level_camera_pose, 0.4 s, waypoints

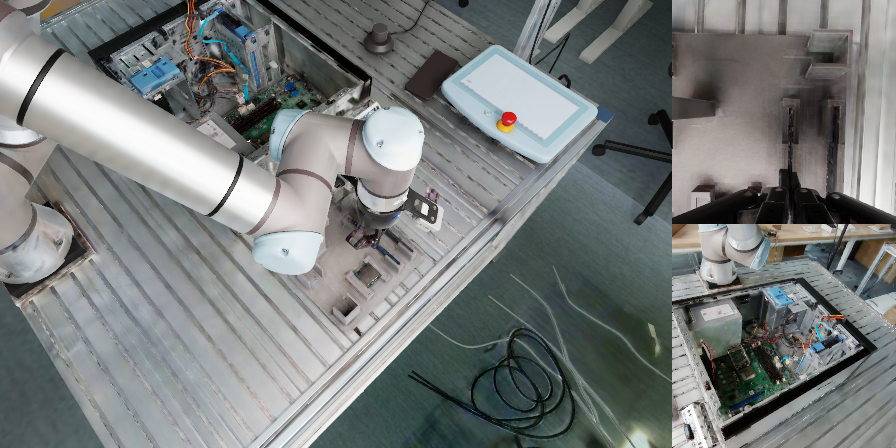R 69 730 344, -1 100 0, 72 0 70, 3. Camera 763, 0 89 46, 100 0 0
R517683336499600500572500570003

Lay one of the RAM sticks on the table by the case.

R517670336500600500572500570000
